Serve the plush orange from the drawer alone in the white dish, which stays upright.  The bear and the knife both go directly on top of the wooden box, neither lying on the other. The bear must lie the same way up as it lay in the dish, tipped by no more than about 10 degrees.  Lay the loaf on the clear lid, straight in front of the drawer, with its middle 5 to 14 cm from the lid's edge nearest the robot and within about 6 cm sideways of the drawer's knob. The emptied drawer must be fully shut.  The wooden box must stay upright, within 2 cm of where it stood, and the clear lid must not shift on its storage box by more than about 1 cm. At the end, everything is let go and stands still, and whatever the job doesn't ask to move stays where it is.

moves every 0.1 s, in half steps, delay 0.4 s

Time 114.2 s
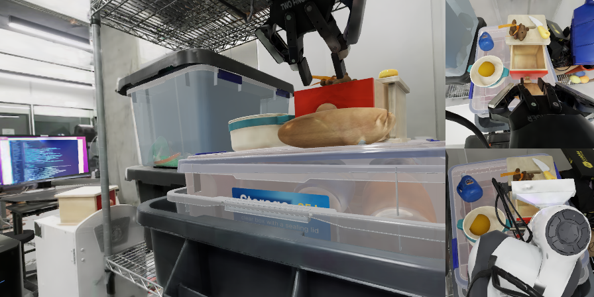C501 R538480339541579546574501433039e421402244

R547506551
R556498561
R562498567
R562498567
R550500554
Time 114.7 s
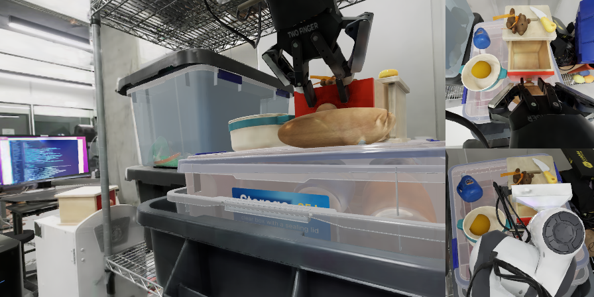C501 R542487343540580545574501432039e427403249

R543502545
R537502538
R532500534
R527500530
R520500521
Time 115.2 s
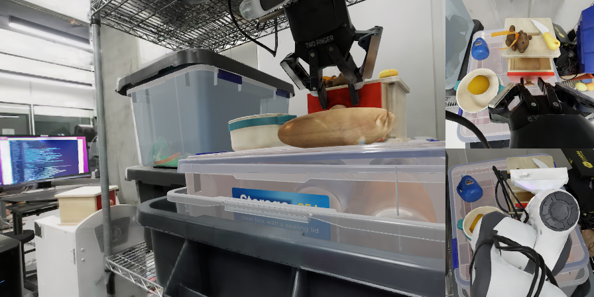C501 R551487353542578547574501433039e434406256

R515500517
R514500514
R514500514
R511500511e500508522
R510500513e499508523
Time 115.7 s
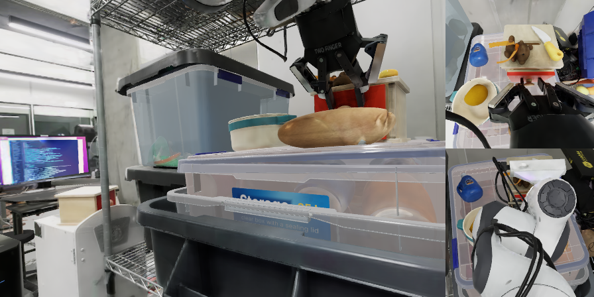C501 R556487358542578547574501433039e439408260

R511500515
R509500514
R508500507
R506500502
hold
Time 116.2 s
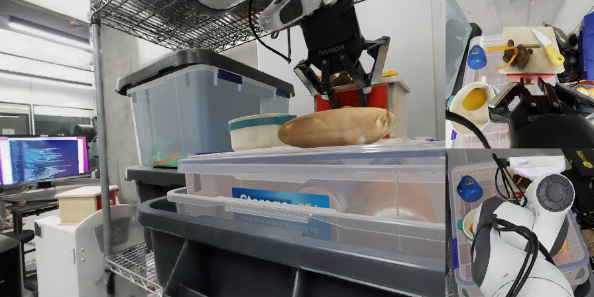C501 R558487360542578546574500432039e440410263

hold
hold
hold
hold
hold
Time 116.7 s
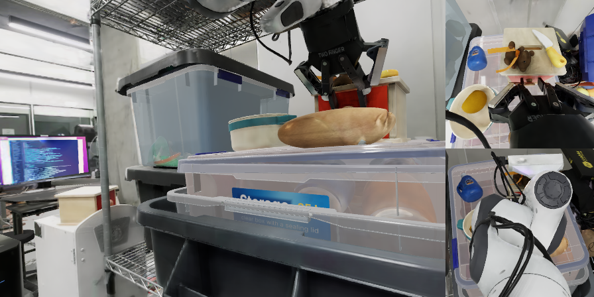C501 R558487361542578546574500432039e440410264

hold
hold
hold
hold
R489496489
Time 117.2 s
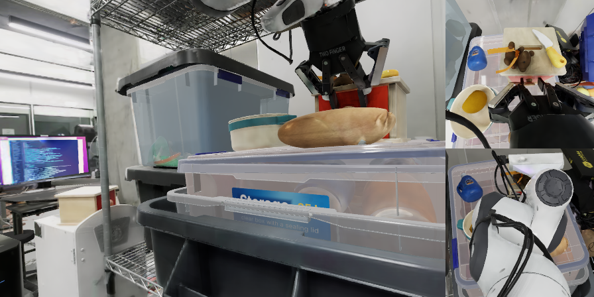C501 R558487361541579546574501433039e440410264

R480494479
R459480462496494499500
R438466445492488499500
R431466445490488498500
R412452433484480498500
R400442426477472498500
R393438422474468496500
R392436419474468496500
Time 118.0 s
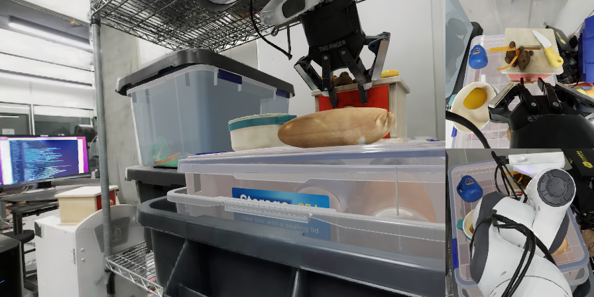C501 R556483358540579546576499435039e437408261

R407450429478474496500
R423468440482480497500
R447490455488488497500
R463506468490494498500
R475514475493496497500
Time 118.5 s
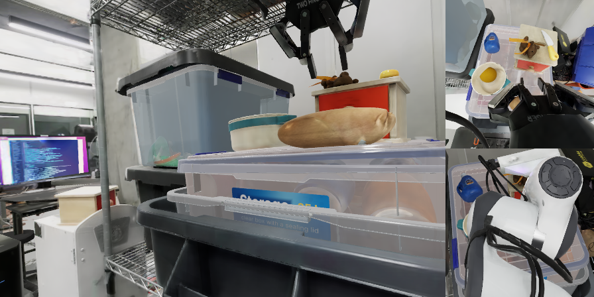C501 R543471349534584542586490451039e428404251

R480514479494498498500
R481512482
R483510483
R485506483
R487502489
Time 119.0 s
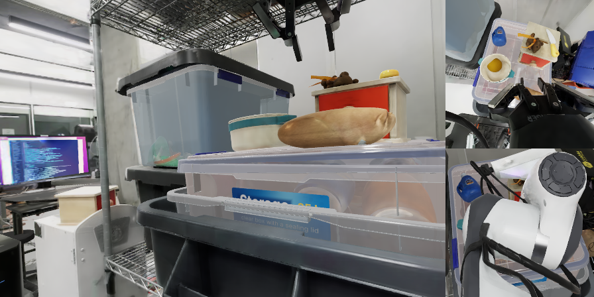C501 R538468346532585541589488455039e424402245

R493498495
hold
R503498503
R505500504
R505502504
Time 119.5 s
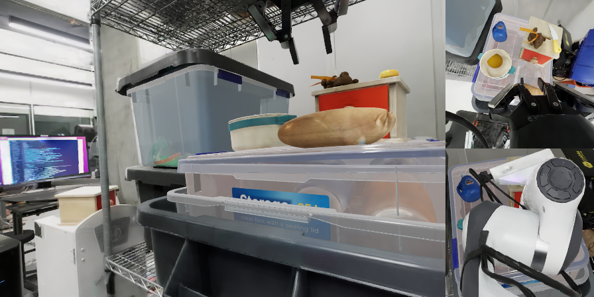C501 R536469343532586540589486457039e422402244

R505502504
R504502506
R505500504
R503502503
R505502504
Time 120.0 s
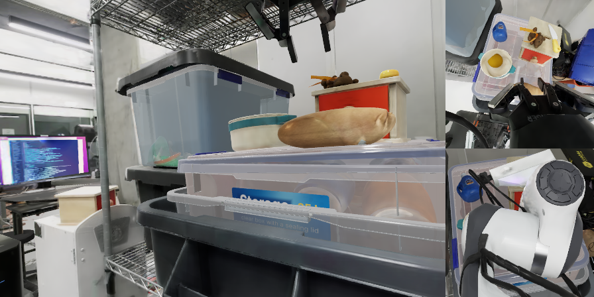C501 R535469343533586540589486456039e422401243

R506502502
R504500501
R504500501
R504498501
R504496501
R504496501
R502496501
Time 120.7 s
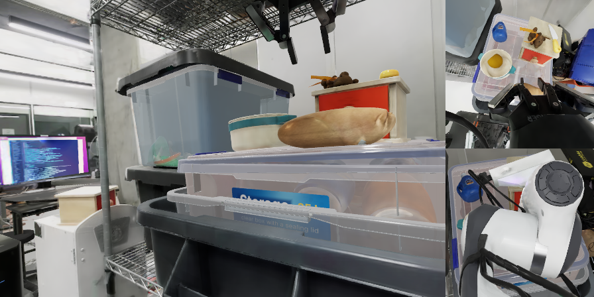C501 R536470343533586540589486456039e422402243

hold
hold
hold
hold
hold
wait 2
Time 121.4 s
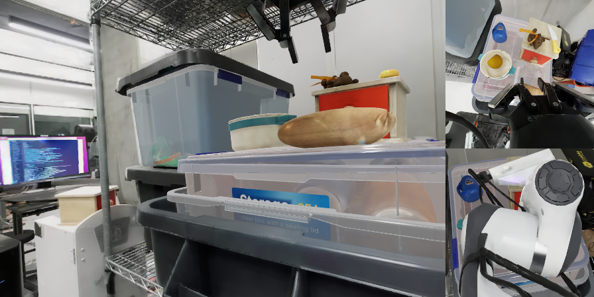C501 R536469344533585540589486456039e422402244

hold
hold
hold
hold
hold
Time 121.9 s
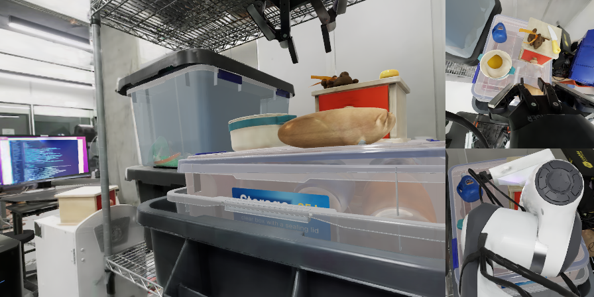C501 R536469344533585540589486456039e422402244

hold
hold
hold
hold
hold
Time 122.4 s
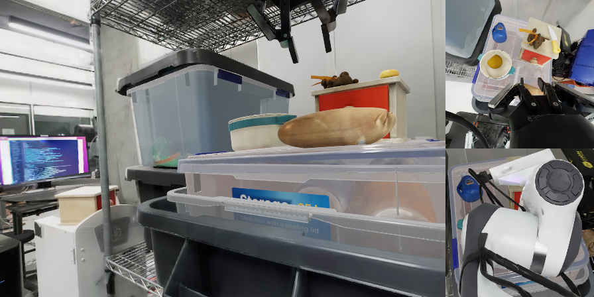C501 R536469343533585540589486456039e422402244

done
